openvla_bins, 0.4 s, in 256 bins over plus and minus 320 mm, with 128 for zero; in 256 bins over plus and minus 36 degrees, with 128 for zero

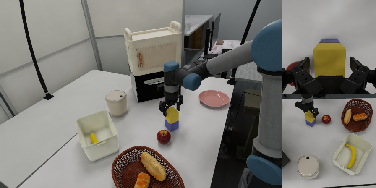R 177 105 1008, 10 84 53, 89 -32 33, 84. Camera 758, -10 -84 -53

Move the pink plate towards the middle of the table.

127 123 125 128 128 128 255
